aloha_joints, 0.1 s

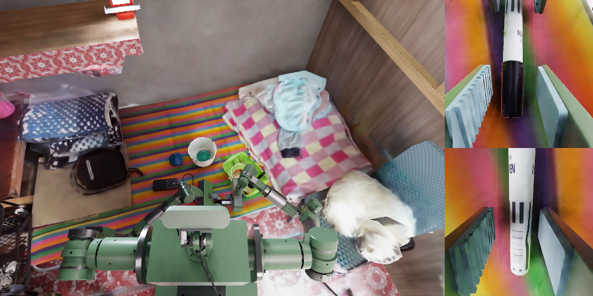R joints 135 -75 -144 -96 50 105 -31, 335 -136 21, 0 10 -100, 100 3 0, 33. L joints -95 -97 144 -102 -20 80 33, 336 -54 24, 1 -59 -80, -100 -2 0, 34. Camera -117 -45 1359, 51 -2 -86, 0 -100 2
[-1.659, -1.698, 2.516, -1.785, -0.345, 1.404, 0.568, 0.40, 2.358, -1.311, -2.512, -1.680, 0.867, 1.839, -0.546, 0.39]

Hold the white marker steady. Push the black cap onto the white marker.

[-1.673, -1.675, 2.506, -1.879, -0.362, 1.487, 0.539, 0.39, 2.390, -1.313, -2.473, -1.733, 0.902, 1.915, -0.512, 0.39]
